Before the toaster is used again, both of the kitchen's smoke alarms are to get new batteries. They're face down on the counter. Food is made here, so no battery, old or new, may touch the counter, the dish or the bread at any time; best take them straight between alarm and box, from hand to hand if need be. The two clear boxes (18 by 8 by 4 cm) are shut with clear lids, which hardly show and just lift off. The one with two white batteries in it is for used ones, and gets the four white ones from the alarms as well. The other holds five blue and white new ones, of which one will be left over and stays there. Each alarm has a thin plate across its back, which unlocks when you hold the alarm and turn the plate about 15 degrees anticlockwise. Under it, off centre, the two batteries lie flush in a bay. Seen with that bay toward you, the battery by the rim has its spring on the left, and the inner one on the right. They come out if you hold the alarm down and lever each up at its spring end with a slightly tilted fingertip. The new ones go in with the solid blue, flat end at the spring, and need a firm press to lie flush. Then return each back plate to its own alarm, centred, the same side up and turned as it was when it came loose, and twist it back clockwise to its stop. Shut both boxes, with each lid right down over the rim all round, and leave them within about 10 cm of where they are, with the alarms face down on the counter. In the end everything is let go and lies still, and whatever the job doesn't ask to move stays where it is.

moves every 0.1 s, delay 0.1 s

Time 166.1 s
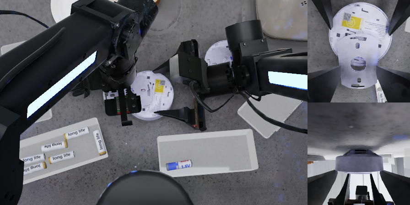C572 R498671309409542497502498400082 L488668310499600499512499401054

R505514500499502493500 L520496501
R505514500499502493500 L514496501
R505514500499502493500 L506495502
R505514500499502493500 L503495502
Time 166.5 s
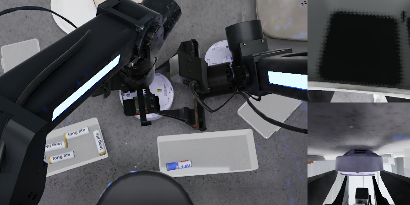C572 R498671309409542497502498400082 L494669310499600499512499401054

R506514500499503493500 L501494501
R505515500499502493500 L501495501
R505514500499502493500 L501495502
R505514500499502493500 L501494502
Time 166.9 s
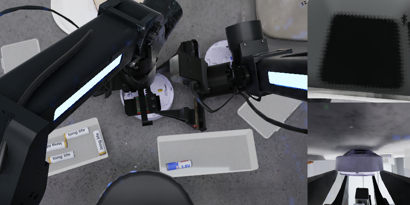C572 R498671309409542497502498400082 L495669310499600499513499401054

R505514500499502493500 L501495501
R505514500499502493500 L501496501
R505514500499502493500 L501496501
R506514500500502493500 L500497501
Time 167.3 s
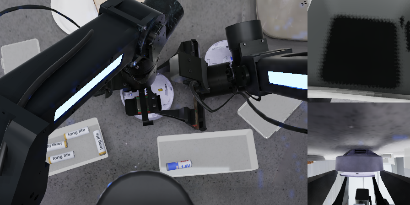C572 R498671309409542497502498400082 L495668310498600499513500401054

R505514500500502493500 L500498501
R505514500499502493500
R505515500499503492500
R505514500499503492500
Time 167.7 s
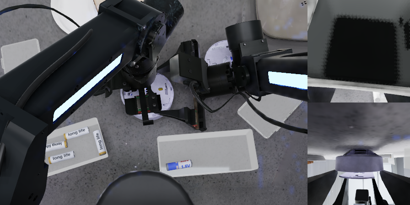C572 R498671309409541497502498400082 L495668311498600500513500401054

R505514500499503492500
R506515500499502492500
R505515500498502492500
R506515500498502492500 L502501499
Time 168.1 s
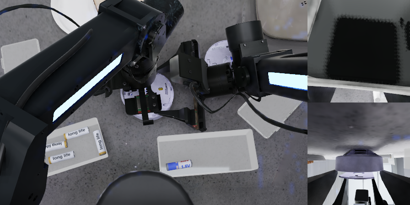C572 R498671309409542497502498400082 L495668311498600500513500401054

R506516500499503492500 L505502498
R506516500499503492500 L506502498500499499490
R506516500499503492500 L505502498
R506516500499503492500 L503506499
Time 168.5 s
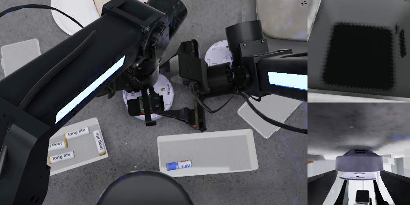C572 R498671309409542497502498400082 L496668310498600500514500401054

R506516500499503492500 L503510499
R506516500498503492500 L502512499
R506516500498503492500 L501513498
R506516500498503492500 L501510498
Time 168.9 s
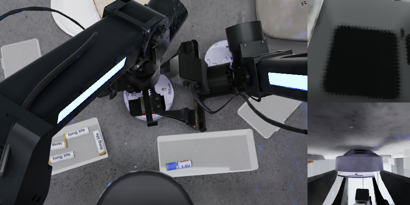C572 R498671309409541498502499400082 L496669311499600501514501401054

R506516500498503492500 L501507498
R506516500498503492500 L501508498499501500490
R506516500498503492500 L501509498499502500490
R506516500498503492500 L501511499499507500490
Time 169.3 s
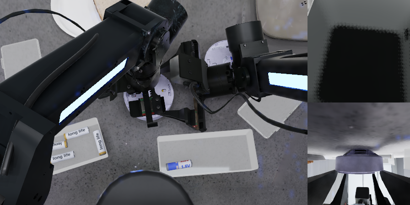C572 R498671309409541498502499400082 L496670310499600501514501401054

R506516500498503492500 L501512500500512500490
R506516500498503492500 L501513500500514500490
R506516500498503492500 L500514500499515500490
R506516500498503492500 L500514500499514500490
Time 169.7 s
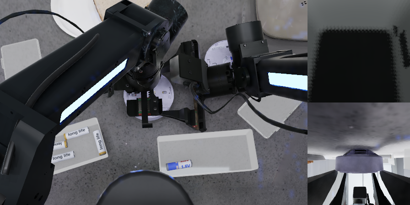C572 R498671309409541498502499400082 L497670310499600501502501400054

R506516500498503492500 L501514500500513500490
R506516500498503492500 L501510500500511500490
R506516500498503492500 L501506500500510500490
R506516500498503492500 L501504499500509501490
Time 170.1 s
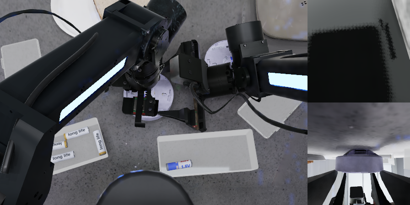C572 R498671309409541498502499400082 L497670310500600501490501401054

R506516500498503492500 L501503499500509501490
R506516500498503492500 L501503500500509500490
R506516500498503492500 L501503500499510500490
R506516500498502492500 L502503499499508500514
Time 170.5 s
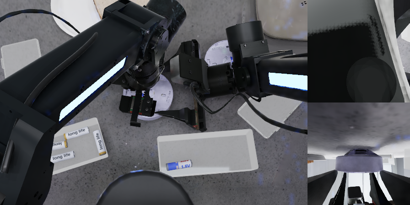C572 R498671309409541498502499400082 L496670310499600501483501402054

R506516500498502492500 L502504499499505500505
R506516500498502492500 L502504499
R506516499499503492500 L501504498
R506516499499503492500 L501505498
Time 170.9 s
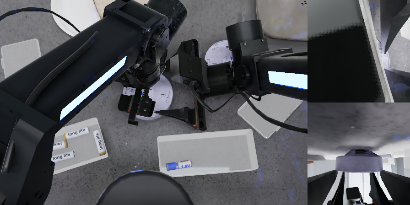C572 R498671310409542497502498400082 L497670311499600501477501403059

R506516500498503492500 L501505498
R506516500498503492500 L501503498
R506516500498503492500 L501503498
R506516500498503492500 L501503499
R506516500498503492500 L501502499500500500487
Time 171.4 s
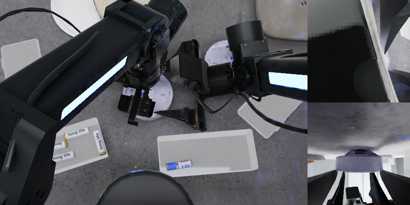C572 R498671310409541498502499400082 L497670310499600501476501403059

R506516500498503492500 L501502499500500500487
R506516500498503492500 L501502499500500500491
R506516500498503492500 L500502499500500500492
R506516500498503492500 L500502500500500500492
R506516500498503492500 L500501500500501500490
R506516500498503492500 L501500500500503500490
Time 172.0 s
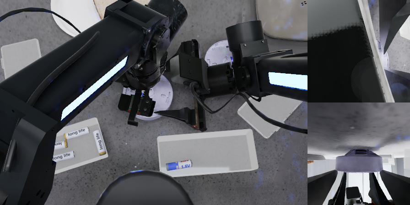C572 R498671310409541498502499400082 L497670310499600501476500403055

R506516500498503492500 L501500500500506500490
R506516500498503492500 L500499500500508500490
R506516500498503492500 L500499500500510500490
R506516500498503492500 L500500500500511500490
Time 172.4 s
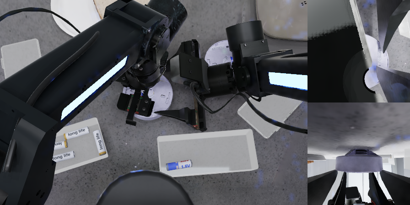C572 R498671310409541498502499400082 L497670310499600501471501404055

R506516500498503492500 L501500500500508500490
R505516499498502492500 L501499500500505500490
R505516499498502492500
R505516499498503492500
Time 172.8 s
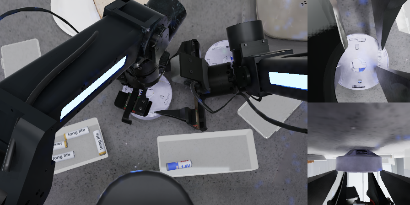C572 R498671310409541498502499400082 L496670310499600501466501406055

R505516499498503492500
R505516499498503492500
R505516499498502492500
R505516499498502492500
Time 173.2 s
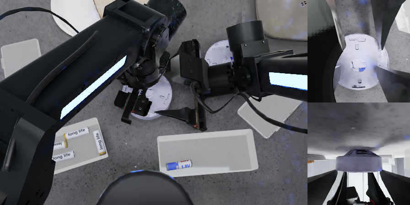C572 R498671310409541498502499400082 L496670310499600501464501407055

R505516499498502492500
R505516499498502492500
R505516499498503492500
R505516499498503492500
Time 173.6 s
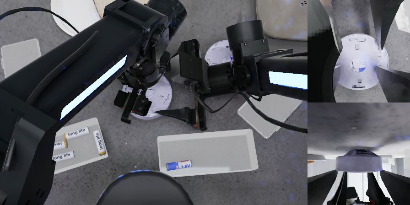C572 R498671310409541498502499400082 L496670310499600501464501407055

R505516499498503492500
R505516499498502492500
R505516499498502492500
R504510499499503493500
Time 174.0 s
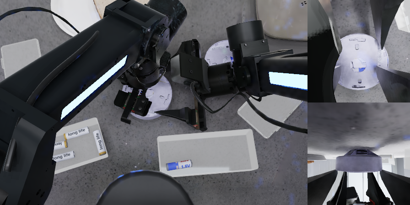C572 R498671310409541498502499400082 L496670310499600501463501407055

R502504500499504495500
R511493500500504497500
R519482500500503501500
R521481501
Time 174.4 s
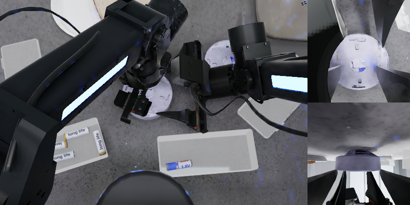C572 R501671309411545501498498400082 L496670310498600502462501408055

R515480502502499504500
R506475501504497504500
R503470502504497503500
R514468504504498495500 L500496500
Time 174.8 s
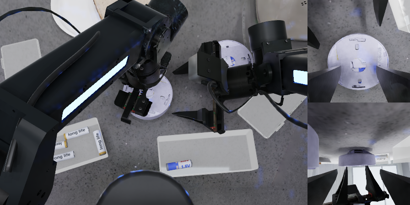C572 R508668308412548501496495400082 L497670310498600502462501407055

R525469503504498488500 L500492500
R525477502503498489500 L499488500
R517485501503498493500 L496485501
R506489500503498498500 L489486507501498502490
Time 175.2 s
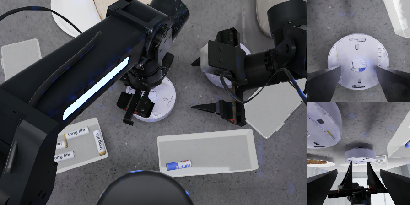C572 R517662309422562501496497400082 L498670309500600499463499407055

R499486503504499502500 L483488512502496501490
R495485505504499505500 L467491521502493501490
R495486505504499506500 L454493528502490502490
R495486505504499506500 L448493532502489502490
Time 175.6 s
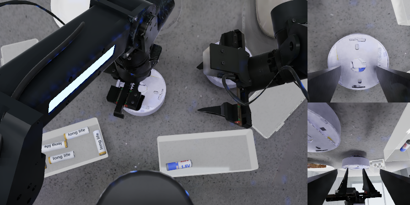C572 R519663308425566500497496400082 L491668313501600499469499405055

R494486505504499506500 L448495531502490502490
R495488504503499505500 L461498520501493503490
R496492503502499503500 L473498513500496502490
R498496502 L486498506
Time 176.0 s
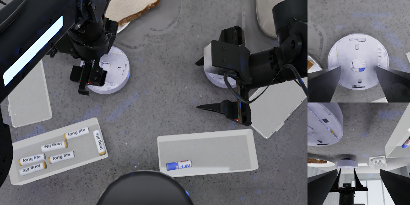C572 R518660309422563501497498400082 L475668324501600500482500402055

R499498501 L493499503
L495501502
L495502502
L495502503
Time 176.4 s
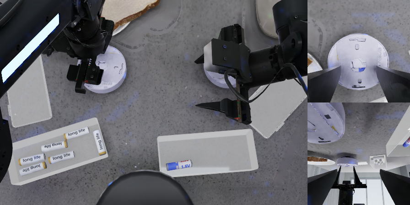C572 R518659310422562501498499400082 L474669324501600499482500402055

L495502502
L495501502
L495501502
L495501501501503502490
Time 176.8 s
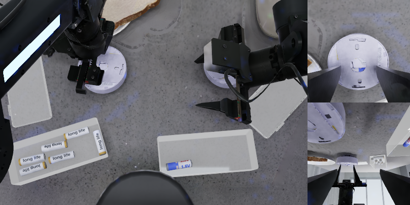C572 R518659310422562501498499400082 L474670324501600500482500402055

L495501501501506502490
L495501502501506502490
L495500502501503502490
L495501501
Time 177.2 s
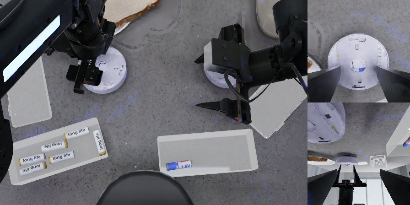C572 R518659310422562501498499400082 L474670324501600500478500402055

L495501502
L495500502
L495500502
L495500501
L495500501
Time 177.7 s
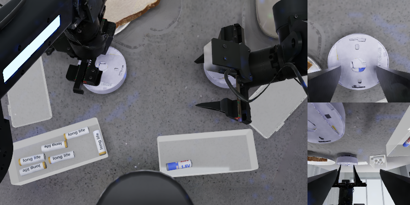C572 R518659310422562501498499400082 L474670324501600500477500403055

L495500502
L496500502
L496500501
L496500501
L496500501
L496500501
L496500501
L497500501
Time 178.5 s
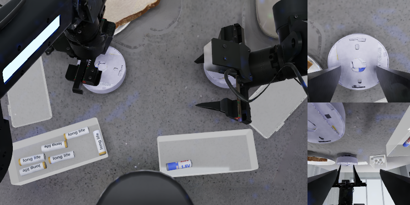C572 R518659310422562501498499400082 L473670324500600501477501403055

L500500499
L502500499
L502500499
L502500499
L502500499
L502500499
L502500499
L502500499
L502500499
R503498500496503499500 L502500499500500500514
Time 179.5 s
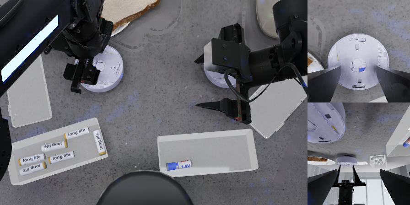C572 R518659310422562501498499400082 L472670325499600501477501403055

R507497500493506497500 L502500499500500500513
R515495500485514493500 L502500499499500500508
R522496501479521490500 L502500498
R529498501473529487500 L502500498
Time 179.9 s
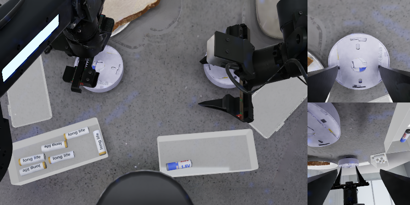C572 R520657309424565502487488402082 L472670325498600501477501403066

R533500500469535485500 L502500498
R536501500469539485494 L502495498
R536501501470542485494 L501489499
R536502501472544485494 L501485500
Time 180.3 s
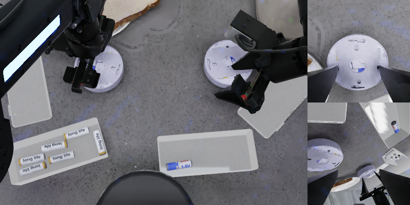C572 R531656309439579504445461426078 L472670324498600500477500403066

R536501501474545486500 L500481502
R536501501478546486500 L495484502502505498500
R537501501480547486500 L490489502503509498500
R537501502483548486495 L476494502503518497500
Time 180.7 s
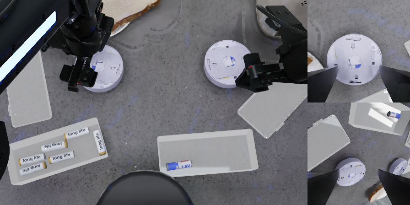C572 R543656309457590507411459480074 L472667323499600499474499403066

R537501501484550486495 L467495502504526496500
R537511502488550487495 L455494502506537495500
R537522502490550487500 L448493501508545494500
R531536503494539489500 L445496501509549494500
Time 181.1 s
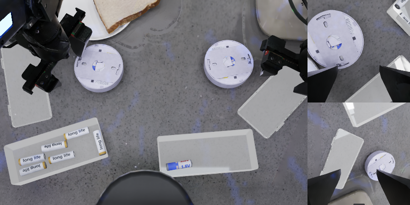C572 R554658309476597508413475541068 L457667320505600500443502418066

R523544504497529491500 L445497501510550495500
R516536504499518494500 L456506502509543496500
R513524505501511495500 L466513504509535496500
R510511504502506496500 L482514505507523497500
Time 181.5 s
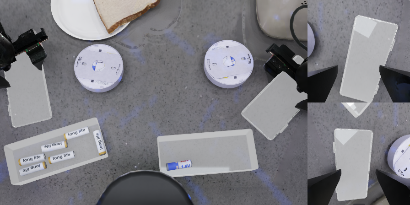C572 R559672310486599509429484568068 L436669317511599502410511458066

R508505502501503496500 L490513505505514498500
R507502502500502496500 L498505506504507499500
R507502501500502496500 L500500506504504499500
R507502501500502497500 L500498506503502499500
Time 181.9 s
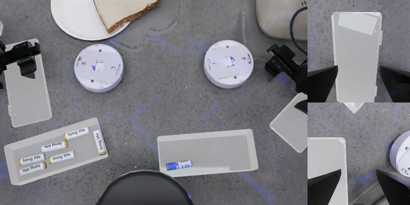C572 R560673310486599510430483570068 L432674316514599503405514473066

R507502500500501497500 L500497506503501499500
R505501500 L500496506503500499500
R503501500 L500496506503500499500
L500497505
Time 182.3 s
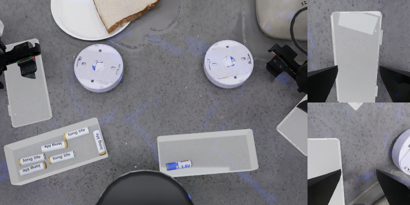C572 R561674311489599510431485570068 L432674316514599503404514475066

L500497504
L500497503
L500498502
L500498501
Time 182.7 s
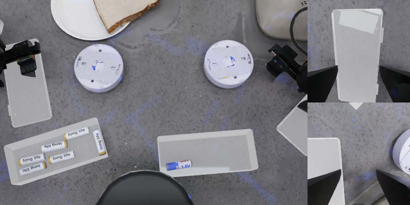C572 R561674311489599510431485570068 L432674317515599505404515475066

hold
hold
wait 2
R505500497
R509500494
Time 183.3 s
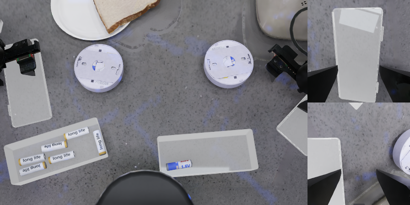C572 R561674310489599510431485571068 L432673317514599505404515475066

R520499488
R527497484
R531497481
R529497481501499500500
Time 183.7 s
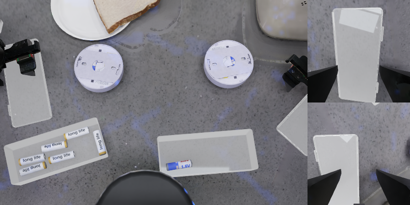C572 R570675304490599509432487572068 L432673317514599505404515475066

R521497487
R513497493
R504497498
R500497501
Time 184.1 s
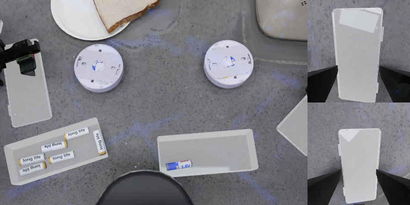C572 R578675299491599509432487572068 L432673317514599505404515475066

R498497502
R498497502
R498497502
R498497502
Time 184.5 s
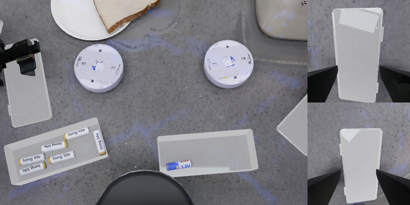C572 R579675299491599509432487572068 L432673317514599505404515475066

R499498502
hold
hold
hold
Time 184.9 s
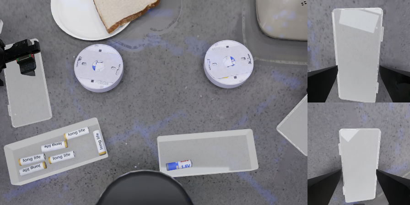C572 R578674299490599510431486571068 L432673317514599505404515475066

R500500500500500500516 L500501500500500500518
R500500500500500500516 L500501500500500500518
R503501503500500500509 L500507501500500500509
R505502506 L500514501
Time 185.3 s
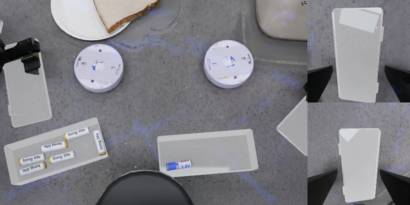C572 R578674300490599510431486571082 L432673318514599506404515475083

R506503506 L500516500
R504504503 L500516498
R502504500 L500509499
R501503499 L500506499
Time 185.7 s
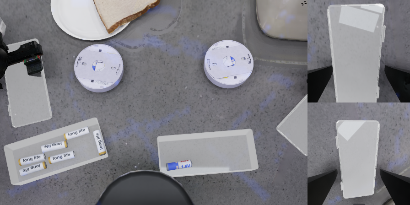C572 R580674302490599511431485571083 L432677318514599506404515475083

R500508498 L503504500
R500513498 L505504500
R500514498 L506504500
R500512499 L506503501
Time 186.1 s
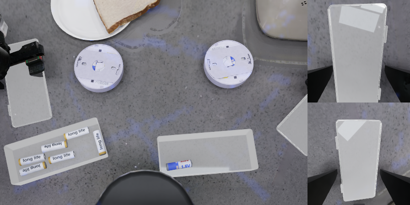C572 R580677302490599510431486571083 L433678318514599506404515475083

R501508499 L504503501
R500505499 L502503500
R498503500 L501505499498500503500
R496503502 L501506499497500507500
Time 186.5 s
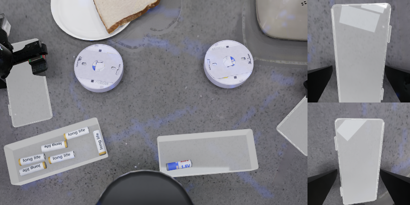C572 R580678302490599510431486571083 L434678318514599506404515475083

R495503503 L501507499496500509500
R495502503 L500507498496500510500
R497502501 L498507497497499508500
R498503499 L498506497497499507500
